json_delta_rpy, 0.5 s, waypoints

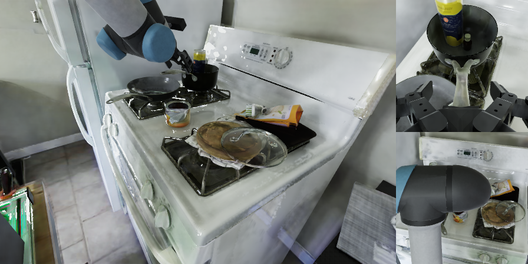R 620 312 150, 58 27 -77, 38 -92 -4, 85. Camera 256 -346 350, 49 68 -54, 83 -55 5

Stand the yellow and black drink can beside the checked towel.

{"arm": {"position": {"x": 154.2, "y": 93.0, "z": 64.1}, "rotation": {"roll": -9.1, "pitch": 15.5, "yaw": 0.0}}}
